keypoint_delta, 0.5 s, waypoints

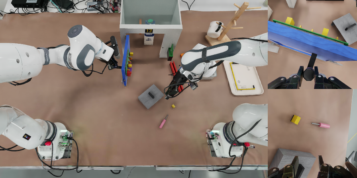R 198 934 309, -46 72 -51, -15 -63 -76, 43. L -116 832 470, 36 93 9, 24 0 -97, 23. Camera 1043, -1 94 35, 100 1 0

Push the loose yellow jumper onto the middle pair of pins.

R512498465581532581632589567 L500500500494500522505500478
